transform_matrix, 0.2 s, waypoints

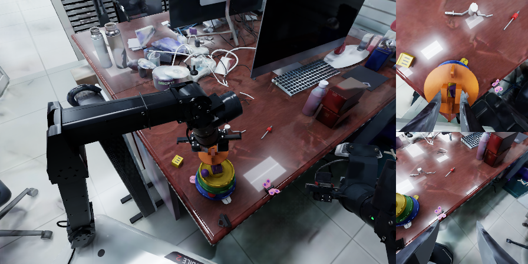R 294 -266 210, 74 19 -65, 25 -97 0, 57. L 318 32 150, 31 -8 -95, 28 -94 17, 30. Camera -43 -61 654, 61 24 -75, 36 -93 0
right matrix: 0.626 0.246 0.740 0.294 0.155 -0.969 0.191 -0.266 0.764 -0.005 -0.645 0.210; gripper: 0.057
left matrix: 0.908 0.281 0.310 0.318 0.320 -0.944 -0.082 0.032 0.270 0.174 -0.947 0.150; gripper: 0.030

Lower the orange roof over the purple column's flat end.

right matrix: 0.626 0.247 0.740 0.294 0.156 -0.969 0.191 -0.266 0.764 -0.005 -0.645 0.210
left matrix: 0.832 0.505 0.228 0.300 0.499 -0.862 0.086 0.013 0.240 0.043 -0.970 0.148; gripper: 0.000
